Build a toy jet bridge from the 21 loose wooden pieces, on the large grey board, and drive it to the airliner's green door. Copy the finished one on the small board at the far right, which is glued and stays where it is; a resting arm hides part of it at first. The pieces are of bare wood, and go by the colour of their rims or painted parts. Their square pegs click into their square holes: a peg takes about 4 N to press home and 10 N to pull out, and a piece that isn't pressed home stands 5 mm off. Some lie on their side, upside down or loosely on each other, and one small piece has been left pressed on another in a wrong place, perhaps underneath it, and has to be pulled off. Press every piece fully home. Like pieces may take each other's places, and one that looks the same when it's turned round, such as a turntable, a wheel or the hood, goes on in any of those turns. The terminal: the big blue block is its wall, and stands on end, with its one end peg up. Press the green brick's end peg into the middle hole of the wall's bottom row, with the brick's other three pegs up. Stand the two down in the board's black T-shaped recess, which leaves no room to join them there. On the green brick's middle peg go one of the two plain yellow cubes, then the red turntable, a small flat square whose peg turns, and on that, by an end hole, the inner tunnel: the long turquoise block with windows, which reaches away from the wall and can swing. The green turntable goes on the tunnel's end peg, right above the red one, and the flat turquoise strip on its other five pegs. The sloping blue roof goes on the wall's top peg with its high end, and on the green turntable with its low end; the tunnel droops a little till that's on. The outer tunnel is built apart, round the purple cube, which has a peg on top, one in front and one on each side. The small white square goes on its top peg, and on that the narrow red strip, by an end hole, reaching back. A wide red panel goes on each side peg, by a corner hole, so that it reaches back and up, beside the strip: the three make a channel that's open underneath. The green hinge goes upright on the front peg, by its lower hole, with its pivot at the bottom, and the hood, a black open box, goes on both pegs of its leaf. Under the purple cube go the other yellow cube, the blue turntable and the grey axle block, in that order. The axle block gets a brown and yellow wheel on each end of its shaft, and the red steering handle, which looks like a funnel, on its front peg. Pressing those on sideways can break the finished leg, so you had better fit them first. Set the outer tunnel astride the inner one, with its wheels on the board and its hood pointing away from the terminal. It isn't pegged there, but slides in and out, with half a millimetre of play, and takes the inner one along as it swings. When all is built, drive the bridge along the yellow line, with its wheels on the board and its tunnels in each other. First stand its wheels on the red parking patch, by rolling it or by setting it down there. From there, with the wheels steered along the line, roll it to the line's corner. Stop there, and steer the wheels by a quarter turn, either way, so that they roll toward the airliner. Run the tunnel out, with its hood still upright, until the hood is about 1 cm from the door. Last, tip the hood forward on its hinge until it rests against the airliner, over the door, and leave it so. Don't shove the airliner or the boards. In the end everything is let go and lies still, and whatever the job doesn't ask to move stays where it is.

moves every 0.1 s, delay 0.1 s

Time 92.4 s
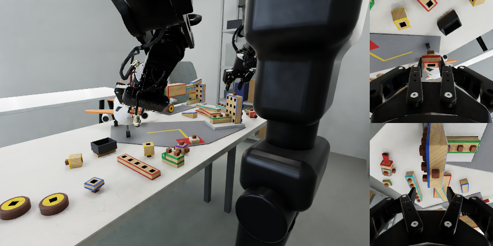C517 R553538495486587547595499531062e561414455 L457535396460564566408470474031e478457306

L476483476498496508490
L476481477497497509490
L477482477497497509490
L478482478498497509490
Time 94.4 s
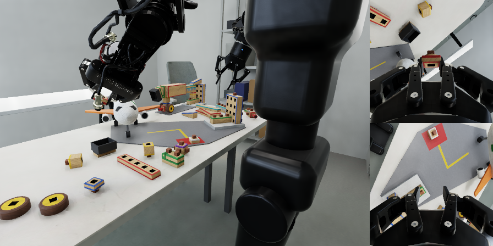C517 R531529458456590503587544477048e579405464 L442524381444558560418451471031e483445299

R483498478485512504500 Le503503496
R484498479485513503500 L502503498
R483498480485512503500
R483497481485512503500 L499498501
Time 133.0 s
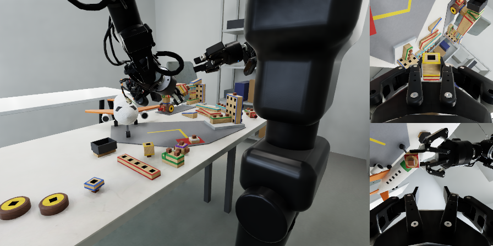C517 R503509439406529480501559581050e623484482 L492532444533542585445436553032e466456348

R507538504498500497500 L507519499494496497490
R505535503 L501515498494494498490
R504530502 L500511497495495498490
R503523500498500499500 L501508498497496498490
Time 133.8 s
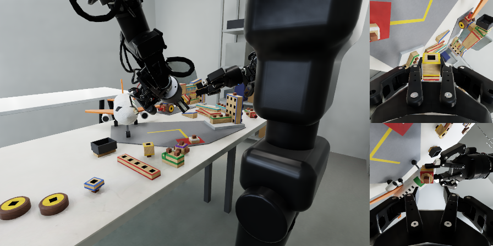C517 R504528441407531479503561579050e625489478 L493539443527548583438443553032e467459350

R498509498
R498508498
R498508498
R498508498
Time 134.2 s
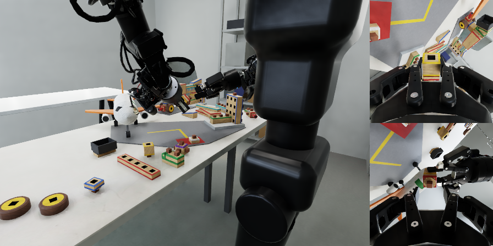C517 R503531441407531479503561579050e624490477 L493539443527548583438443554032e467459350

R499505498
R500502498
hold
hold
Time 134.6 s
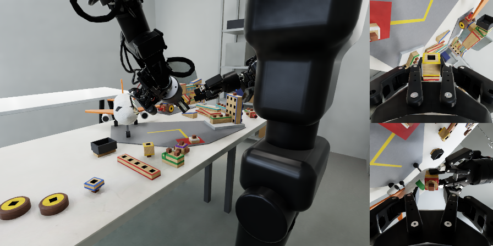C517 R502533440407531479503561579050e623492477 L493539443527548583438443553032e467459350

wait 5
R492503498
R486506496499500499500
R486505496
R488503497
R490503498
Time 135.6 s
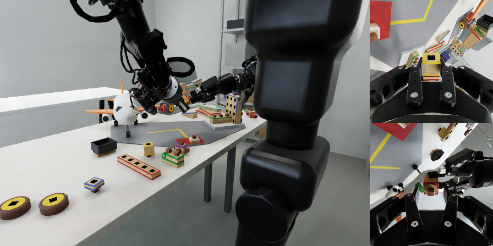C517 R498534439407531479503562578050e619494476 L493539443527548583438443553032e467459350

R491503499
R492503499
R495502499
R495502499
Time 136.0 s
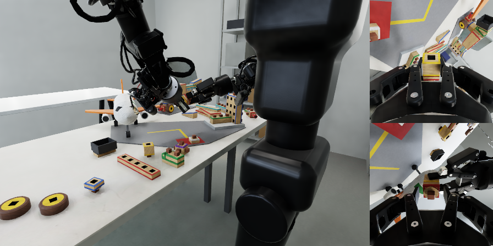C517 R495535438407531479503562578050e616496475 L493539443527548583438443553032e467459350

R494503499
R494502499
R496501499500500500460
R498501500501500500460
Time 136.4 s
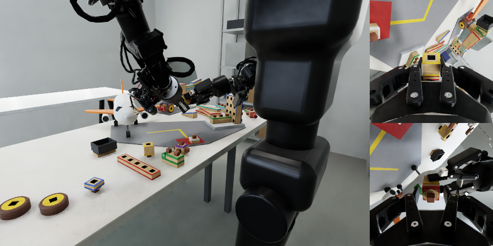C517 R493536438407531479503562578039e615496475 L493539443527548583438443553032e467459350

R500501501501500500460
R500500500500500500469
R500500500500500500469
R500500500500500500469
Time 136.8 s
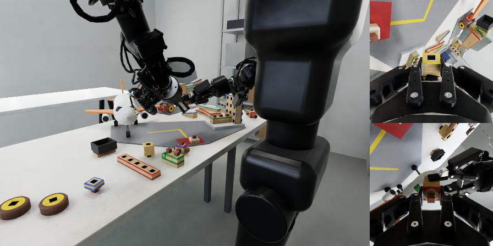C517 R493536438407531479503562579032e615497475 L493540443527548583438443553032e467459350

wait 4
L500500500500500500520
L500500500500500500520
L497493488500500500518
L493486476
R500495499504496503490 L485484469
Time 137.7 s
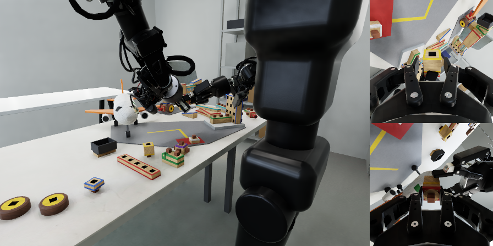C517 R493536438407531479503562579032e615496475 L493537439528548583438443554050e466457346

R501490497508492506490 L483485468
R501492499508493505490 L486489475499499501500
R502493499509493505490 L486489475
R503491497510491507490 L486487472
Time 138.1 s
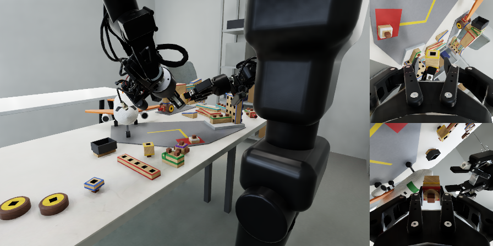C517 R494532435408526471487551585032e614494477 L488531427528548583438443554050e466449335

R502493499508493506490 L486491477
R503494499509492506490 L488491481
R504491496511490508490 L491490479
R504491497512489508490 L492494486
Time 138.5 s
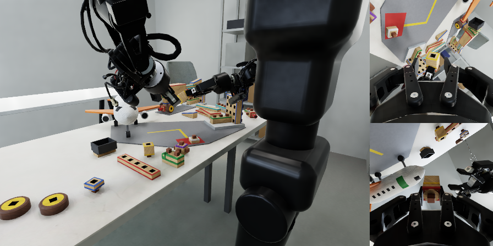C517 R495528433410521462471536589032e614491480 L484527419528549583438443554050e468445328

R505492496512488508490 L495498495
R506493497513488509490
R507494497512488509490
R507495497512488508490
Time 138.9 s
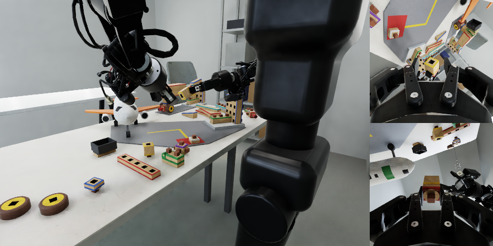C517 R499525430416518449452516586032e613488482 L484527418527549583438443554050e468444326

R507496497512489508490
R508496497512488509490
R509498497512488508490
R508499498513488508490
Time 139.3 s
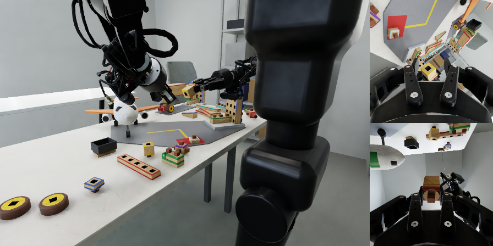C517 R502524427422517439438498579032e612485484 L484527418527549583438443554050e468444326

R509499497512488508490
R510499499512488508490
R511501499512488508490
R510502500512487508490
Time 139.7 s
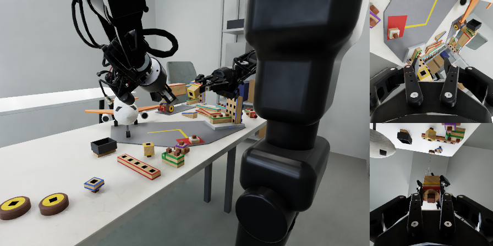C517 R507524425432520429427477564032e609482486 L484527418527549583438443554050e468444326

R510503499512487508490e489485508
R510502500512488508490e488482509
R512504501513487507490
R511504503513487507490
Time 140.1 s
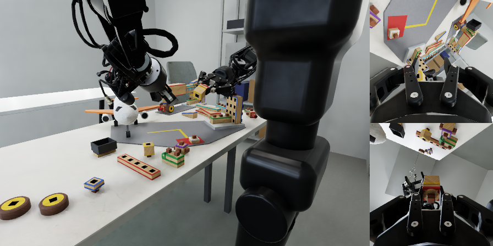C517 R512526424444526421420459543032e605477489 L484527418527549583438443554050e468444326

R511505502512487507490
R511505502511489506490e489483506
R509504502510490505490e489482506
R508503504509491505490
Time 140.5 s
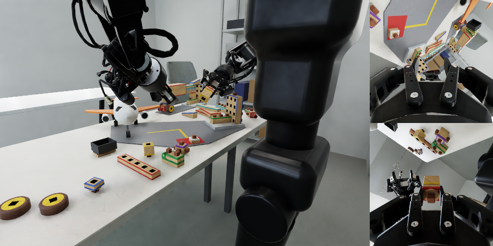C517 R517529425456535417418447522032e602473490 L484527418527549583438443554050e468444326

R505503504507493504490
R506504503506494503490
R506503503506494503490e492487503
R506503503506493503490e491485503
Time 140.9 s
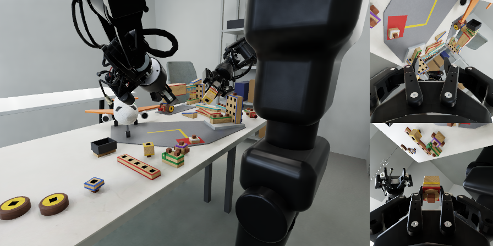C517 R521531426463541417420441507032e600469491 L484527418527549583438443554050e468444326

R503502503505496502490
hold
hold
hold
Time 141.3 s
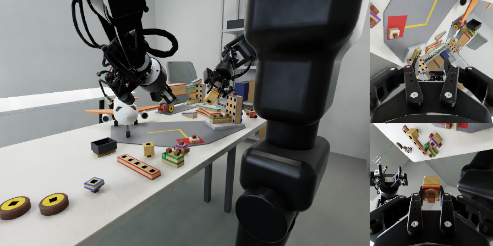C517 R521531426464543417420440504032e598467492 L484527418527549583438443554050e468444326

hold
R505503503505495503490
R510506505510489505490
R511506507512487506490
R510506508513487506490
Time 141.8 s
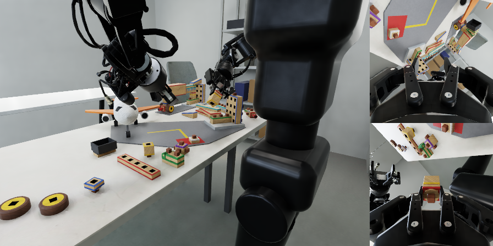C517 R525534428472551418424436487032e597465492 L484527418527549583438443554050e468444326

R511507508512487506490e492485502
R511506509512486506490e491483501
R512508511513486505490
R509507510513487506490
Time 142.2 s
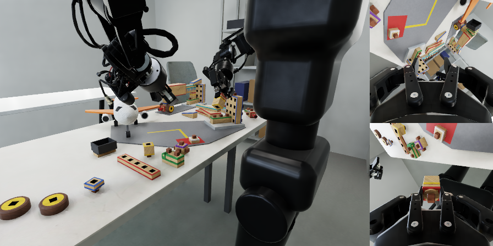C517 R530538433483564425434436460032e595460493 L484527418527549583438443554050e468444326

R509507511512487505490
R509506512512487505490e495487500
R509507513513487505490e495484500
R510507514514487504490
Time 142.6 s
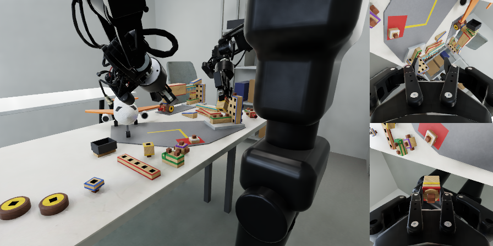C517 R535542439492576435448441438032e594457493 L484527418527549583438443554050e468444326

R509506516513487504490
R508507516513487504490
R507506516513487504490
R507505516514487504490e495484499
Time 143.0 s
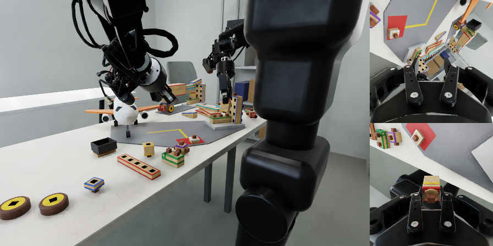C517 R539546447499588453467455417032e593452493 L484527418527549583438443554050e468444326

R506505518514488504490e494481499
R507506520514487504490
R506505519514487503490
R506505519514488503490
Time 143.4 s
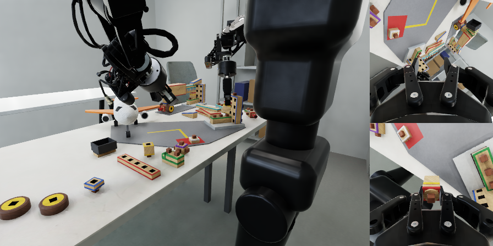C517 R541548455501595469483470406032e591448492 L484527418527549583438443554050e468444326

R505505520514488503490e493483497
R505505520514488502490e490480495
R504503521515487502490
R504503520515487503490
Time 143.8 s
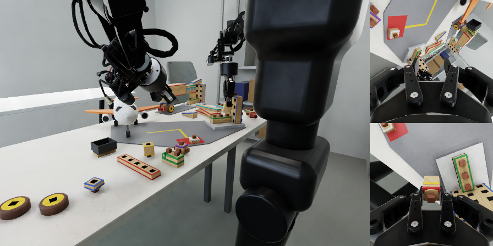C517 R543550465501600490501490400032e589443491 L484527418527549583438443554050e468444326

R504503520515488502490
R503503520514488502490e487483493
R501502511508492501490e485482491
R502500511508493500490
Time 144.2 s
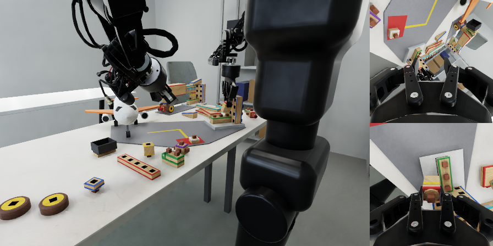C517 R544551474498600508515508402032e587440490 L484527418527549583438443554050e468444326

R500501512509493501490
R502502511509493501490
R501501507506495500490e488489492
R500503504503497500490e486489491
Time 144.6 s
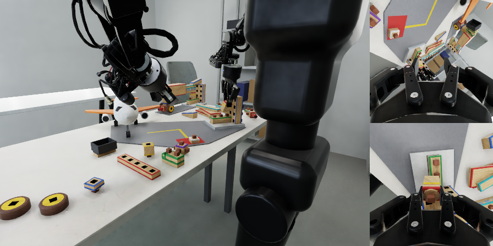C517 R544552479496598519523520405032e583437488 L484527418527549583438443554050e468444326

R498504504503498500490
R498506504503498500490
R498506504502498500490
R499507504502498500490
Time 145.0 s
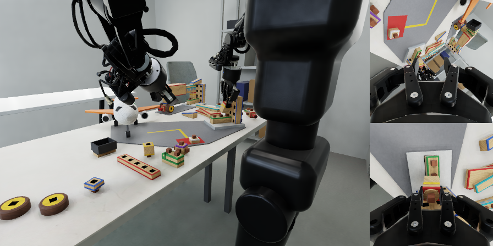C517 R544553480495597522526523406032e580435486 L484527418527549583438443554050e468444326

R500505502e491497495
R500502501e492496495
hold
hold
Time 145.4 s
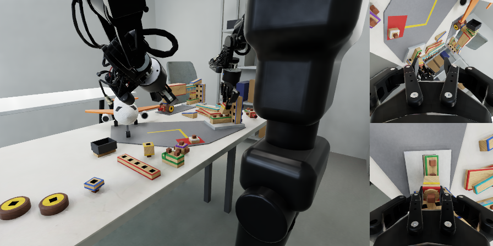C517 R544554481495597523526524406032e578435485 L484527418527549583438443554050e468444326

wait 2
R499503500
R499505501
R499506501
R499505501
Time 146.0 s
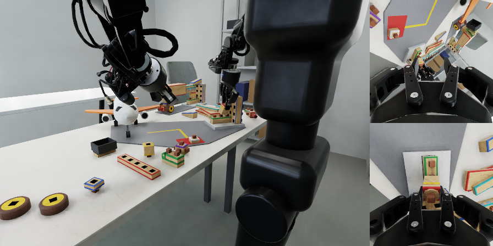C517 R543556482495597524526524407032e577436485 L484527418527549583438443554050e468444326

R497503501e493498495
R495500502e492495494
R495498503
R494498503501500501490
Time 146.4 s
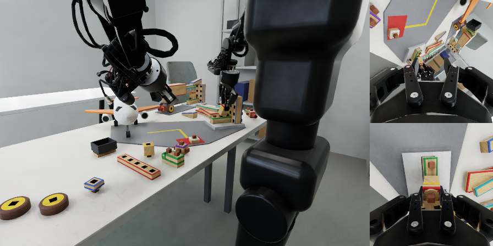C517 R542556482495597523526524407032e575435484 L484527418527549583438443554050e468444326

R494499503
R493498504501500501490
R494497504
R495498503
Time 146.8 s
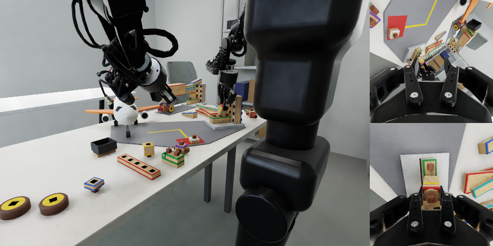C517 R541556483496597523526524406032e575435483 L484527418527549583438443554050e468444326

R495498503
R495498502
R495498502
R495498502
R496499502
R497499501
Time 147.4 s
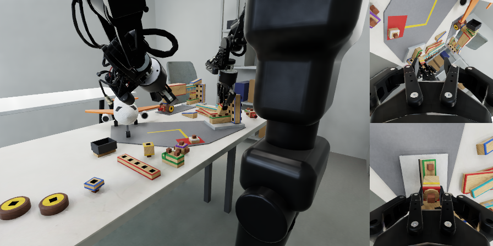C517 R540556483495597524526524407032e575435483 L484527418527549583438443554050e468444326

hold
hold
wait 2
R498500501497499494490
R497501502494499488490
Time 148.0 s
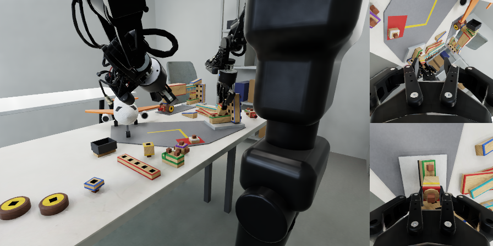C517 R540556483500598521529520406031e572436482 L484527418527549583438443554050e468444326

R496501503493501486490
R496501502493501486490
R496502502494500487490e473508480
R497503502494500487490e471511476
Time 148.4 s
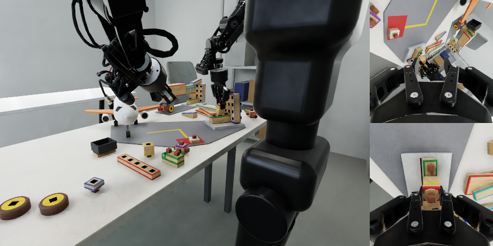C517 R539556483519598510531504405031e566438478 L484527418527549583438443554050e468444326

R501502501497500491490
R504502499499501496490
R508503497
R509503496
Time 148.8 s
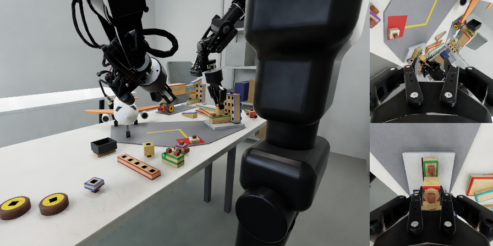C517 R539557483524597509531501405031e561439474 L484527418527549583438443554050e468444326

R508502497e496496495
R506501499e496497494
R506500500
R506500499
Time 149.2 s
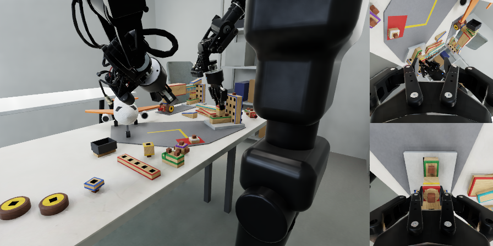C517 R540557483523597509531501405031e561439473 L484527418527549583438443554050e468444326

R506500499
R505501499
R504501499
R503500499
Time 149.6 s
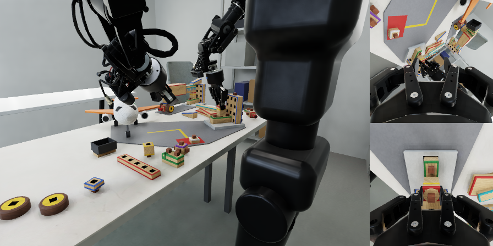C517 R540557483524597509531501405031e560439473 L484527418527549583438443554050e468444326

R502500499
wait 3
R501503499
R501505499
R501506499498500499490
R501507498497501499490
R501506498500501498490
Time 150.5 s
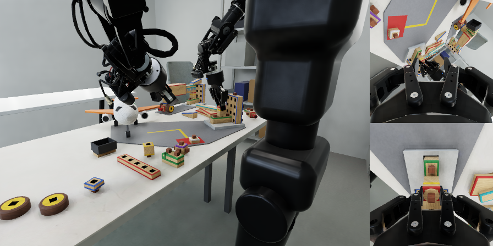C517 R541558483525597506529499404031e560440473 L484527418527549583438443554050e468444326

R501505497502499498490
R500503497502498500490
R500502497502497503490e498493495
R500502497499498504490e500493498
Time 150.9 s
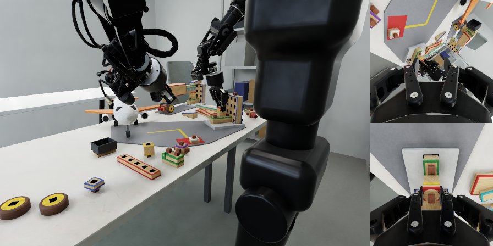C517 R541559483525596510530502405032e559440472 L484527418527549583438443554050e468444326

R500502498496499503490
R500502497497500500490
R500501497500501498490
R500502497
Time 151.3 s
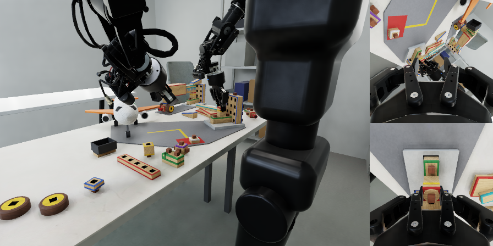C517 R541559483524597508531501405031e560439472 L484527418527549583438443554050e468444326

R499502497
R499501498
R499501498
R499502498
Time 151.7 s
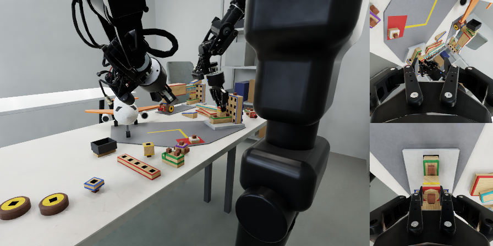C517 R541559483525596509530501405031e559439471 L484527418527549583438443554050e468444326

R499501498
R499501498
R499501498
R499501498
R499501498
R499501498
R499501498
R499501498
R500501499
R500500500
R500500499500500500520
R500500499500500500520
R496483500500498501518
R490466503502496502505
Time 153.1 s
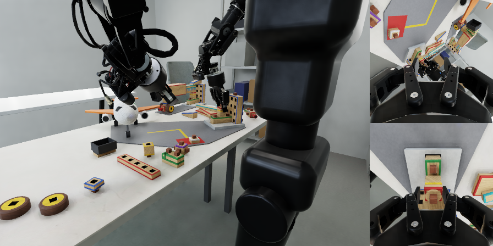C517 R543558481526596508531499405049e559437471 L484527418527549583438443554050e468444326

R481462509506491505507
R477467511508486507507
R479471512509484506505
R481473514510484505500
